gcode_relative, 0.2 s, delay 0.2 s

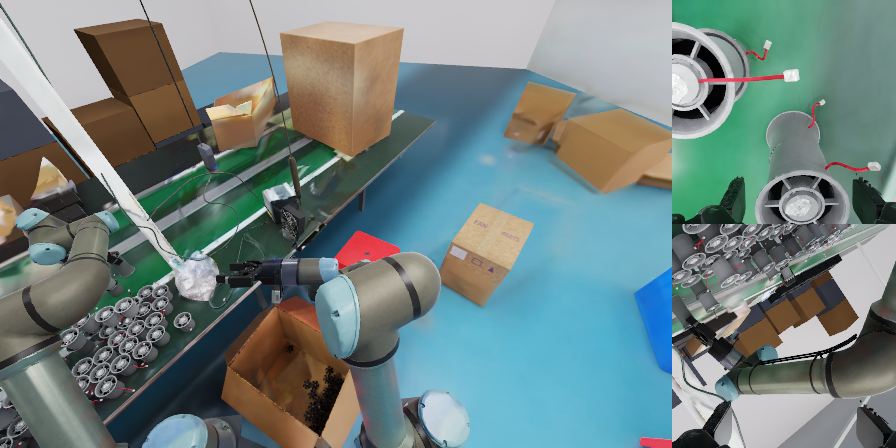R 364 231 336, 8 100 0, -82 7 57, 87. L 649 812 95, 21 -15 -97, 57 82 0, 77. Camera -89 -65 970, 69 -4 -72, -8 -100 -2

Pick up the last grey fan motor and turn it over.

T1 G91 G1 X0.0 Y0.0 Z0.0 A0.0 B0.0 C0.0 S87.6
T2 G91 G1 X-9.2 Y6.3 Z37.6 A0.0 B0.0 C0.0 S76.5
